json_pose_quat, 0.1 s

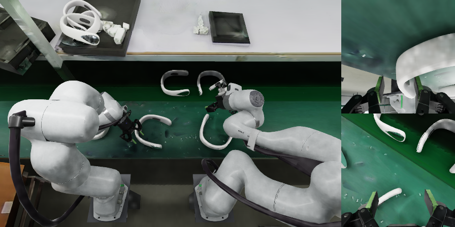R 440 -285 180, 43 32 -85, 61 -80 1, 87. L 279 145 48, -35 -47 -81, 79 -61 1, 58. Camera -102 -48 1116, 46 0 -89, 0 -100 0
{"right": {"position": [0.440, -0.285, 0.180], "rotation": [0.085, -0.910, -0.308, -0.264], "gripper": 0.087}, "left": {"position": [0.279, 0.145, 0.048], "rotation": [0.142, 0.855, 0.416, -0.274], "gripper": 0.058}}

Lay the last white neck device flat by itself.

{"right": {"gripper": 0.088}, "left": {"position": [0.275, 0.138, 0.034], "rotation": [0.136, 0.857, 0.413, -0.278]}}
